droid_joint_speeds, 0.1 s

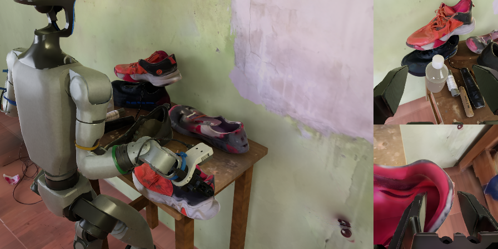R joints 5 2 -55 -30 -42 50 68, 137 -372 81, 60 -30 -74, -27 -95 17, 41. L joints 1 27 60 -34 -5 56 -80, 230 269 212, 87 -40 -29, -40 -91 7, 82. Camera -494 -844 785, 64 54 -54, 65 -76 0

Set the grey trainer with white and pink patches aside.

[-0.11, -0.41, 0.03, -0.69, -0.22, 0.75, 0.60, 0.48, 0.00, 0.00, 0.00, 0.00, 0.00, 0.00, 0.00, 0.00]
